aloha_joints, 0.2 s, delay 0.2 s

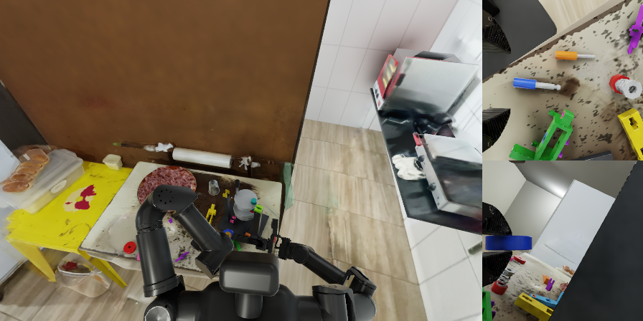R joints -26 -45 57 -102 -95 19 31, 364 58 139, 17 98 5, 49 -4 -87, 18. L joints 56 161 55 -151 -96 -62 -11, 241 116 104, 22 0 -98, 79 -59 17, 64. Camera -121 26 1207, 68 1 -73, 4 -100 2
[0.973, 2.818, 0.956, -2.632, -1.673, -1.078, -0.193, 0.61, -0.451, -0.782, 0.995, -1.775, -1.666, 0.330, 0.539, 0.17]

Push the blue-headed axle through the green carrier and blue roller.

[1.032, 2.917, 0.981, -2.558, -1.707, -1.135, -0.120, 0.60, -0.451, -0.782, 0.995, -1.775, -1.666, 0.330, 0.539, 0.00]
